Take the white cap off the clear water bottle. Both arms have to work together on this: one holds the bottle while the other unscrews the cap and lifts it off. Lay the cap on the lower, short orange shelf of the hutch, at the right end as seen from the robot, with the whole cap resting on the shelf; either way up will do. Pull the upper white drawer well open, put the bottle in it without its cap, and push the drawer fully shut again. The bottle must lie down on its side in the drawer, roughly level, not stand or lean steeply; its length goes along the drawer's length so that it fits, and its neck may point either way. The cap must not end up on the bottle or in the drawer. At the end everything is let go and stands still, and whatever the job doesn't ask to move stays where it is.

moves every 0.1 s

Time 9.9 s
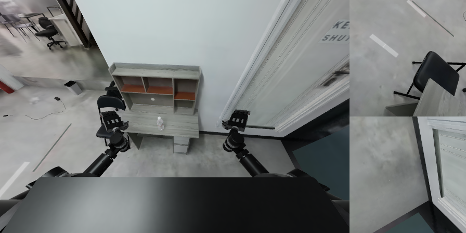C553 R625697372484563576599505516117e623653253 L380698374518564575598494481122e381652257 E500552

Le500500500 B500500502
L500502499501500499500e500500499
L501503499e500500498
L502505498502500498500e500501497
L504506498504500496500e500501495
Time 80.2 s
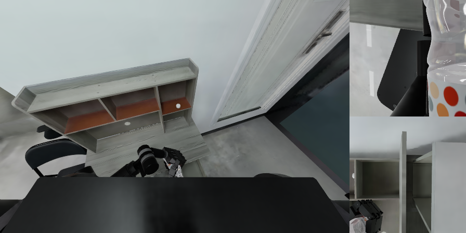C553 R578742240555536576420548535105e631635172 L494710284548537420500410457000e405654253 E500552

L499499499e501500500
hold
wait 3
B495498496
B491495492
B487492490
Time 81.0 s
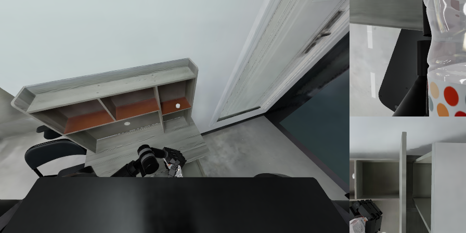C552 R579742246554536576419548534105e633635179 L494709289548538421500410457000e406653257 E500552

B484490487
B483488486
B483487485
B483486485
B484485485
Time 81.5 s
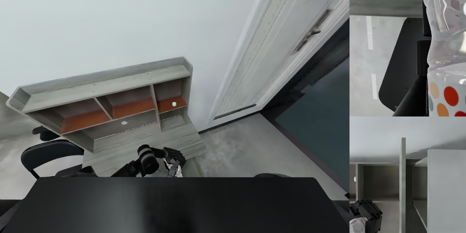C553 R582742243554536577419548534105e636635176 L497709285548537421500410457000e409653253 E500552

B484485484
B484485484
B484485484
B483485484
B483485485
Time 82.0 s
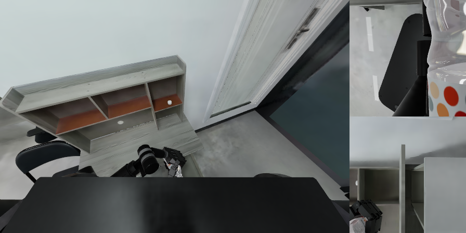C553 R580741244554536576419548534105e633634176 L494708286548537421500410457000e407652254 E500552

B483485485
B483485484
B484485484
B488483484
B492481484
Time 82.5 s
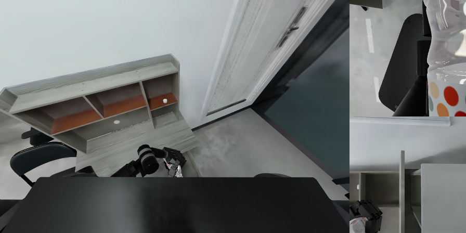C553 R579742243553536577419548534105e633635176 L493709285548537421501410457000e406653253 E500552

B496479484
B498478483
B500477483
B500477483
B500477483
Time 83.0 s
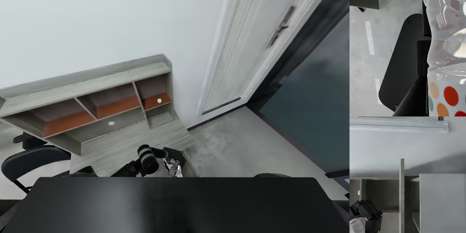C552 R579739245554536576420548534105e632632177 L494706288547537420500410457000e406650257 E500552

B500477484
B500477483
B500477484
B500477483
B500477483
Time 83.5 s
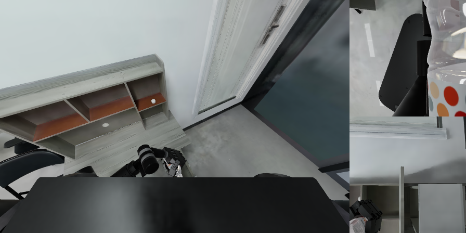C552 R578741245554536576420548534105e632634178 L494708288548537420500410457000e406652257 E500552

B501477483
B501477483
B501478483
B500482487
B500487491
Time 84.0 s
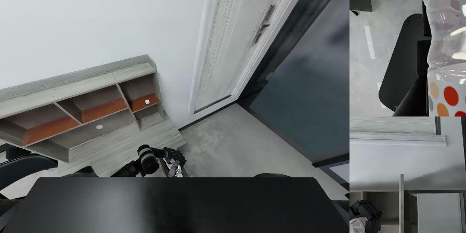C552 R580741246553536577419548534105e634634179 L495708288548537421500410457000e407653256 E500552

B500492494
hold
hold
hold
hold
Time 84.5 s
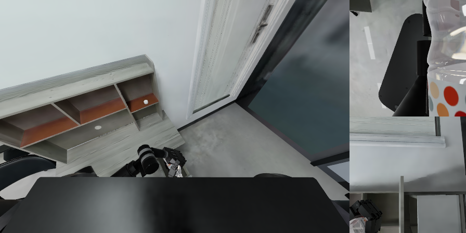C553 R579737242554536576420548534105e632630175 L494704285547537420500410457000e406648254 E500552

hold
R496500503499499500500 L501506500
R493499506 L501512500
R492499507500499500500 L501514500
R493499506 L501512500
R493499506 L501512499
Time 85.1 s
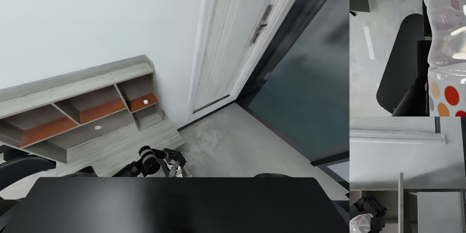C553 R576736245553536577419549533105e632631176 L495710285548538420500410457000e406648254 E500552

R492499506500499500500 L501513499499500499500
R491498507 L501514500
R491498507500499500500 L501515500
R491499507 L501514500
R491499507500499500500 L501514500
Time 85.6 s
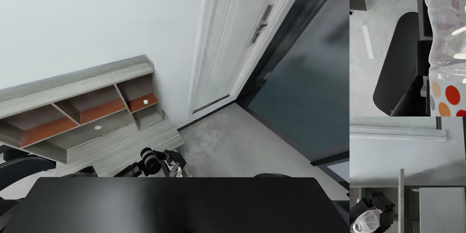C552 R569740250552536578419549531105e628637181 L492720288548536420499409458000e404652256 E500552

R491498507 L501514500
R494499505501499500500 L501509500
R494499505 L501509500
R492499506500499500500 L501513500
R491498507 L501514500
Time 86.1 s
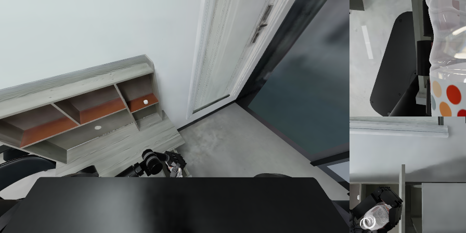C552 R565739253550536579418549530105e626639182 L492727288548536420499409458000e405652257 E500552

R491498507500499500500 L501514500
R491499507500498500500 L501514500
R491499507 L501514500
R491498507 L502514500499499500500e509499498
R494499504500499501500 L501509500e508499496
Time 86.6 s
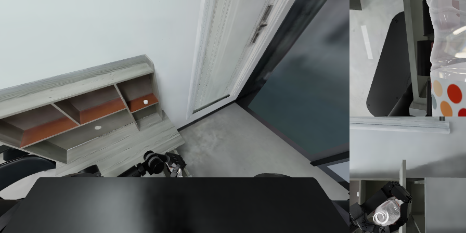C552 R560738257549536580418550528105e625640185 L493734288548536420500409458000e407651257 E500552

R494499505 L501508499
R492499507500499500500 L501512500
R490498507 L500514501
R490498507500499500500 L500514501499500499500
R490498507500498500500 L500514501
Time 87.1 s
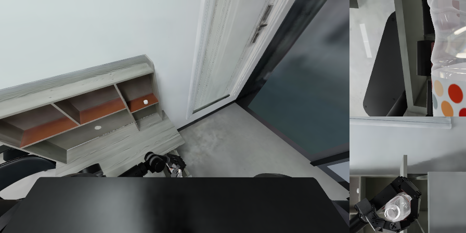C552 R555737260546536581417549526105e623642187 L493741288549535420499409459000e410650258 E500552

R491498508 L500514502
R495499505 L501508501
R494499504 L500507502e509497501
R492499506500498500500 L498512503e511496503
R490498508 L499513502
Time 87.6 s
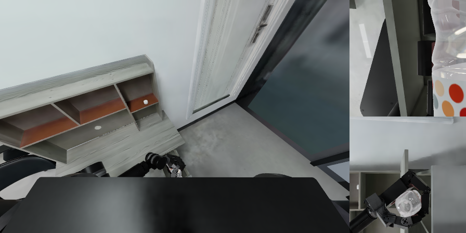C552 R551737263544536582416549524105e622644189 L493747290549535420499409459000e414648260 E500552

R491498508 L498513503
R492499505 L499509503
R492499506500499500500 L498508505
R491498507 L496510507
R492498507500498500500 L496509508
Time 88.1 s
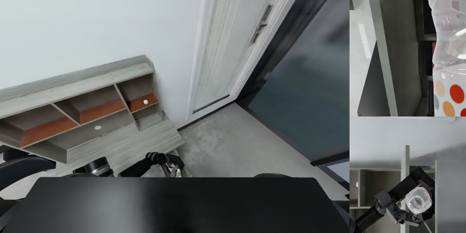C552 R547736267543536583416549522105e620645192 L491752292549535420499408460000e417646264 E500552

R491498507 L496508509
R500500500 L500500500 B500500500
R500500500 L500500500500500500500
L501500498
R499500501 L500500499
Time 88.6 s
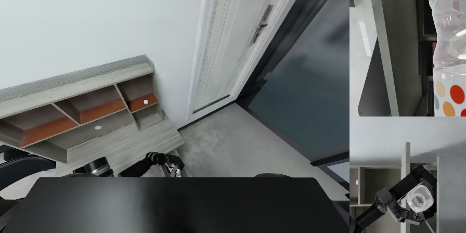C552 R546735268542536583416549521105e620646193 L491752291550534420499408461000e417646264 E500552

hold
hold
hold
hold
L499501499500500500540
L498500499500500500540
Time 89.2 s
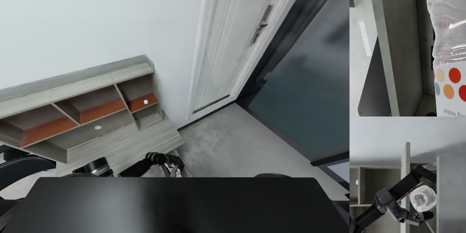C552 R546735268542536583416549521105e620646193 L491752291550534420499408461032e417646264 E500552

L498500499500500500540
L498500499500501500540
L498500499500501500535
L498501500501500500518
L500500500500500500507
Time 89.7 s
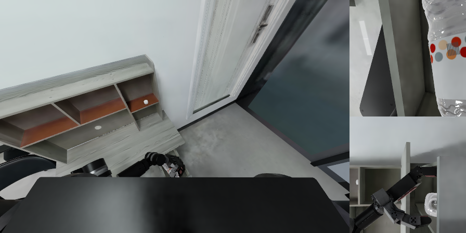C552 R546735268542536583416549521105e620646193 L491750291550533420499408461090e415647263 E500552

L500500500
L499504500
L497503500
L498506500
L498501499
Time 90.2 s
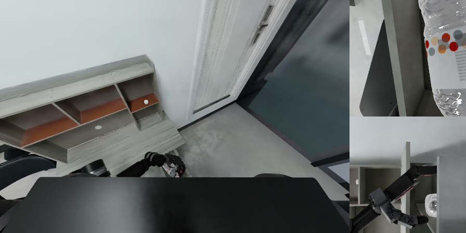C553 R549731265542536583416549522105e623642190 L495744288550533420498408461091e417644260 E500552

L496504499
L495507499
L495506499
L495509498
L498503499
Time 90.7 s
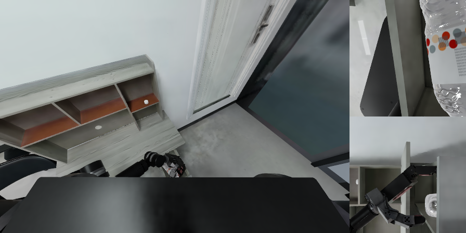C553 R549731265542536583416549522105e623642190 L495743288550533420498408461091e416644259 E500552

L496507498
L498502499
L496505498
L496508497
L498503499
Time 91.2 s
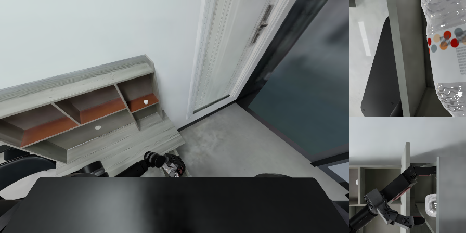C552 R546735268542536583416549522105e620646193 L491747291550533420498408461091e412649261 E500552

L497506498e504498503
L498502499
hold
hold
hold
L499500500499499500479
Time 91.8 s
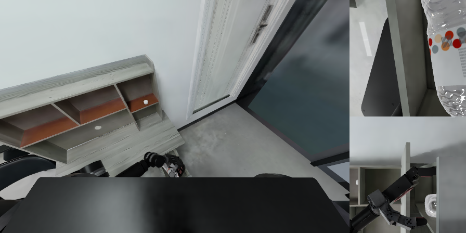C552 R546735268542536583416549522105e620646193 L490748290549533420499408461079e412649261 E500552

L499500499499499500479
L498500499500500500491
L498499499500500500488
L498499499
hold
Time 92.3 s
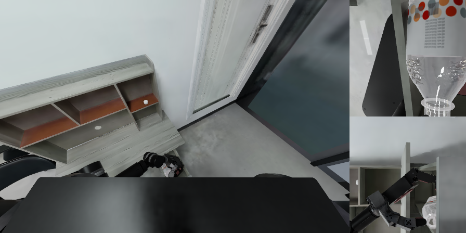C552 R546735268542536583416549522105e620646193 L489748290550533420499408462059e411649261 E500552

L498500499500500500488
L498500499500500500488
L498500499
hold
L499501499500500500487
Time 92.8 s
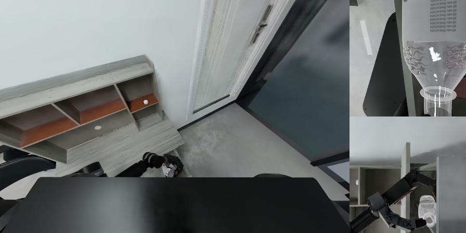C552 R546735268542536583416549522105e620646193 L489748289550533420499408462040e410649260 E500552

L499501499500500500487
L499501499
L499502500500500500486
L499502500500500500487
L499502500
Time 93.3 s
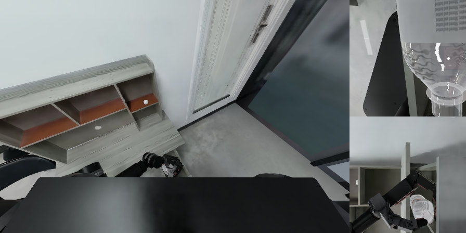C552 R546735268542536583416549522105e620646193 L488749289550533420499408462020e410650260 E500552

L500502500
L500502500500500500487
L500502500500500500488
L500503500
L500502500
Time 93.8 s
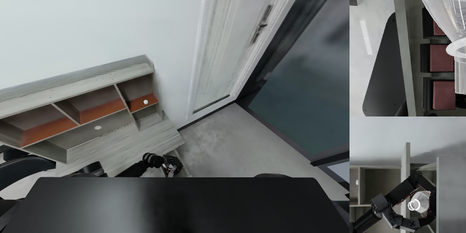C552 R546735268542536583416549522105e620646193 L488750289550533420499408462007e411649260 E500552

L500502500500500500494
L500502500500500500494
L500502500
hold
hold
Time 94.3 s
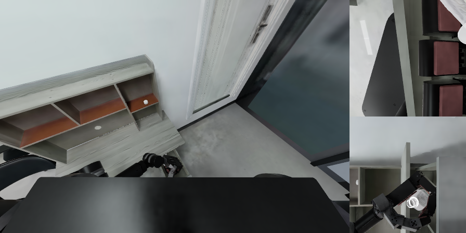C552 R546735268542536583416549522105e620646193 L488751289550533420499408462000e411649261 E500552

L500501500
hold
hold
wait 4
L500501500
L500502501501501500500
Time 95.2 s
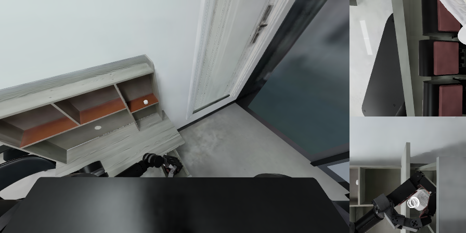C552 R546735268542536583416549522105e620646193 L488751289549533420499408461000e412649261 E500552

L500502501
L500502501501500501500
L499502501
L499502501
L500502501501500500500
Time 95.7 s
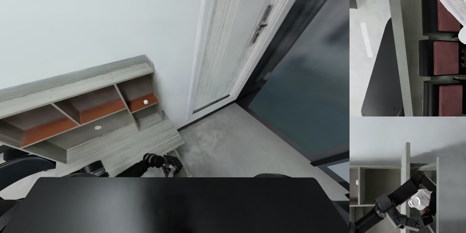C552 R546735268542536583416549522105e620646193 L487752290549535420500408460000e412649261 E500552

L500502501e504500495
L499502501501500501500
L501501500
L500502500501501500500
L500502501502501500500
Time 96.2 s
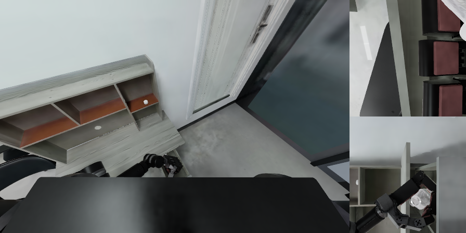C552 R546735268542536583416549522105e620646193 L487753290548537420500409458000e414648260 E500552

L499502501
L499502501
L499502501501500501500
L500502501
L500502501
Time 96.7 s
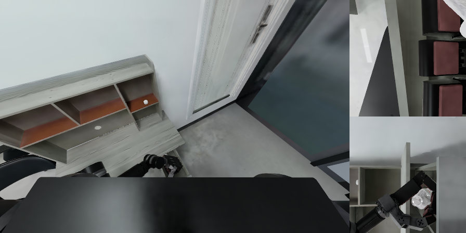C552 R546735268542536583416549522105e620646193 L487754291547539421501410456000e414648260 E500552

L500502501
L500502501501500500500
L500502501502500501500
L499502501
hold
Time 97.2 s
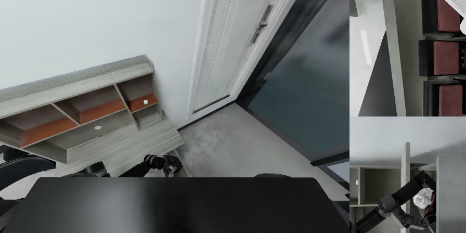C552 R546735268542536583416549522105e620646193 L487755291547541422501411455000e415648260 E500552

L499502501501500500500
L499502501502500501500
L499502501
L500502501
L500502501501500501500
